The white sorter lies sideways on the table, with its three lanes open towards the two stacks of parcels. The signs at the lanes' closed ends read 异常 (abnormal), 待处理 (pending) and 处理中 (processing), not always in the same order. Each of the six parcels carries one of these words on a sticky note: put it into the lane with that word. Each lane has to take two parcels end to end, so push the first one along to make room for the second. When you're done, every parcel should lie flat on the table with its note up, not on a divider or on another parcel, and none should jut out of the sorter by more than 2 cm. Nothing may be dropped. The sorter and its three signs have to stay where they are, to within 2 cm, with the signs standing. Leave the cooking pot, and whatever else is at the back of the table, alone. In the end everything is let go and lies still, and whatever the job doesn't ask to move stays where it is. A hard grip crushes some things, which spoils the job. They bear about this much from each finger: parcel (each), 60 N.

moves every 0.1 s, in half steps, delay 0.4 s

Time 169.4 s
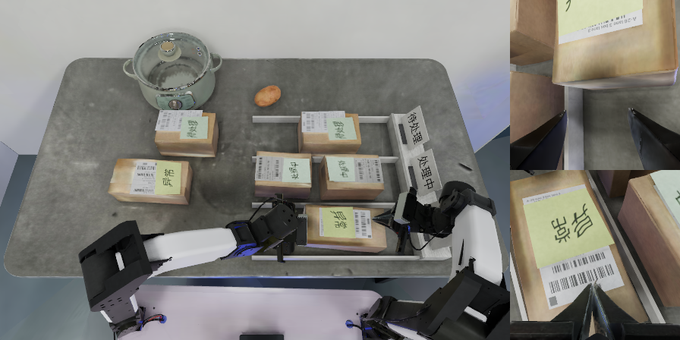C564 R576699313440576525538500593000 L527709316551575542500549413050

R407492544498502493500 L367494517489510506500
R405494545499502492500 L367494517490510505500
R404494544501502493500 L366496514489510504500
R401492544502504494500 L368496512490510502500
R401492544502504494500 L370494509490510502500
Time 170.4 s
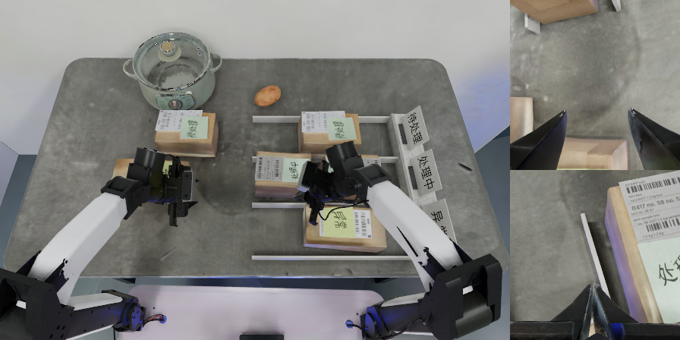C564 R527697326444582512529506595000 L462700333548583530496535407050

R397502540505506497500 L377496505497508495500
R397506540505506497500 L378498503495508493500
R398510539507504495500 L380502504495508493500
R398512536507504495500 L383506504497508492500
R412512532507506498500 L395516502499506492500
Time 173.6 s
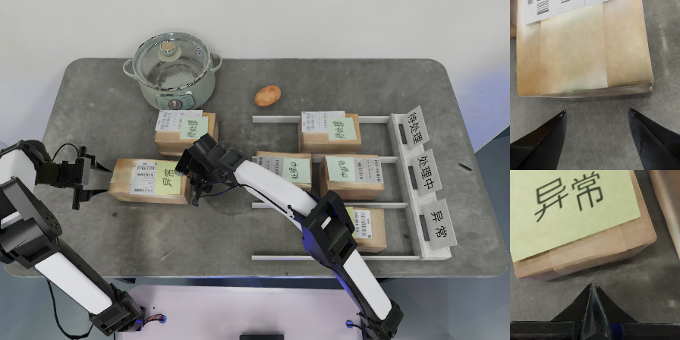C564 R460713344450585517532500595000 L401714346554581524494532405050

R450470478501488520500 L549480498501502477500
R450454478501488520500 L548466499501502477500
R450438481503488521500 L548450502501502477500
R452426479503488521500 L548438502501502477500
R453424478501488520500 L548434499501502477500
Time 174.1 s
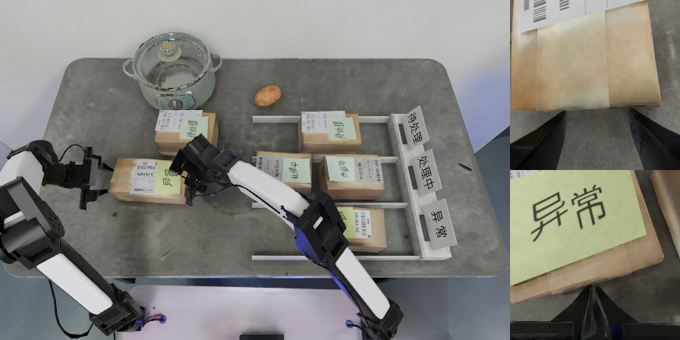C564 R457714344451585517533500595000 L403716346553581525495532406050

R454440476500488518500 L549450498501502477500
R454458476500488518500 L549468498500502476500
R454470476500488518500 L549480498500504476500
R454470476500488518500 L548480499500504476500
R454470476500488518500 L548480499501502477500
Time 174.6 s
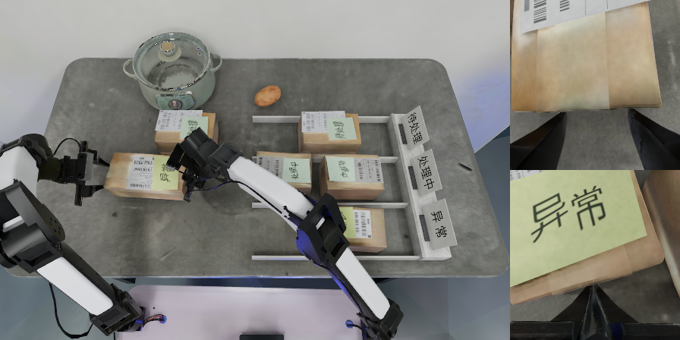C564 R456707345450585518533499594000 L403708347553581526495533406050

R453472475500486518500 L548480499501502477500
R452470477501486520500 L547480501501504477500
R452470477501486520500 L547480501501504477500
R452472477501486520500 L547480501501504477500
R452472477501486520500 L547480501501502477500
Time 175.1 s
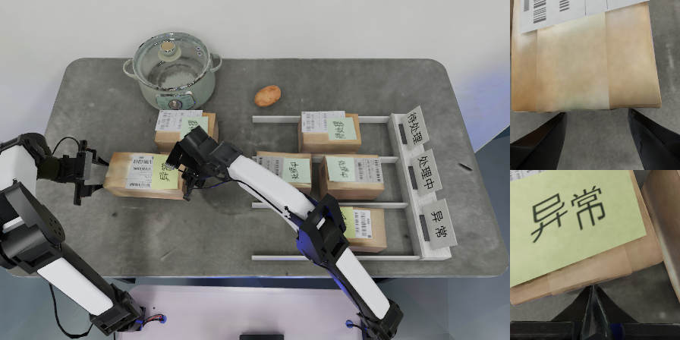C564 R457706345450585518533499594000 L403708347553581525495532406050

R452472477501486520500 L547480501503502479500
R461466469501486520500 L559476490503502479500
R470462461501486520500 L572470481503502479500
R492448445503486521500 L592460464504502477500
R509440434504486522500 L607456450503502476500
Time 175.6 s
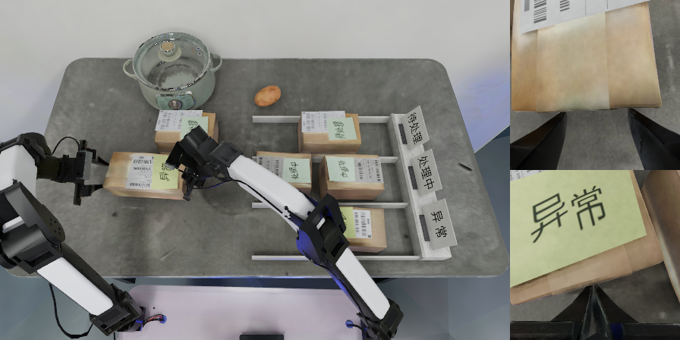C564 R457706345450585518533499594000 L403708347553581525495532405050

R526430424503484524500 L623448437503502476500
R535428419503484524500 L631444428503500476500
R542428418503484524500 L635442424503500476500
R544430419505482525500 L636442422503502476500
R547436419503482527500 L637450421503502476500
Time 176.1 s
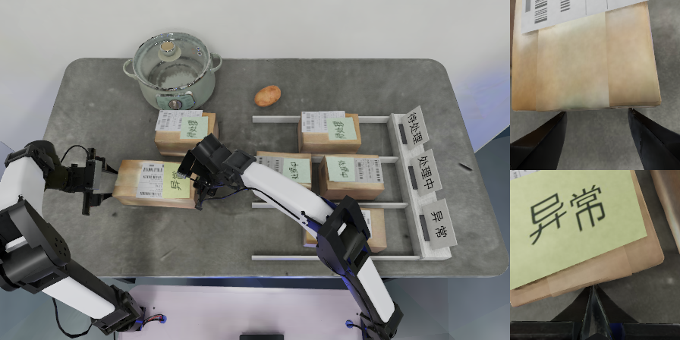C564 R467703336452586517533500595000 L414704338553581525495533406050

R548442420502482525500 L637456421500504476500
R548468433501482527500 L635484432498504477500
R548492444501482527500 L636506443498506477500
R529512467501484527500 L617526469500506479500
R509518487504484530500 L597532492503506479500
